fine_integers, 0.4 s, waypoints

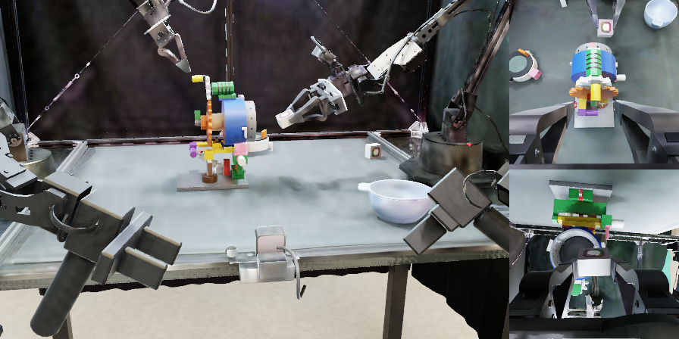R 39 -112 157, -4 92 -39, -100 -7 -6, 36. L 65 123 262, 0 -58 -81, -100 -1 0, 44. Camera -1022 106 369, 95 -11 -30, -12 -99 0
3872,-11170,15706,-15752,14149,9727,3590,6469,12309,26219,18741,-18536,6026,4372

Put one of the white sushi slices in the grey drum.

6513,-9740,16107,-14692,14230,10587,0,6496,12283,26201,18747,-18530,6036,4420
